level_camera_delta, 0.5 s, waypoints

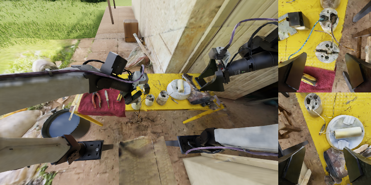R 328 299 261, -67 71 21, 32 2 95, 83. L -11 380 234, 72 68 17, 21 2 -98, 83. Camera 515, 2 84 55, 100 -2 0

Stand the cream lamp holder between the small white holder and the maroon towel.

R500500500500500500499 L290441465491501528501
